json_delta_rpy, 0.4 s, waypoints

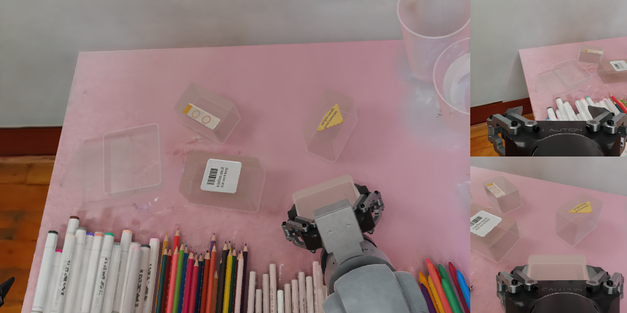R 441 -108 21, 66 26 -70, 36 -93 0, 89. L 288 324 144, 77 -22 -60, -26 -97 2, 101. Camera 145 -205 871, 37 25 -89, 10 -97 -23

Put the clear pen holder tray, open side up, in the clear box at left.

{"right": {"position": {"x": -0.4, "y": 6.6, "z": 33.4}, "rotation": {"roll": 6.5, "pitch": 4.6, "yaw": -0.1}, "grip": 0.78}}
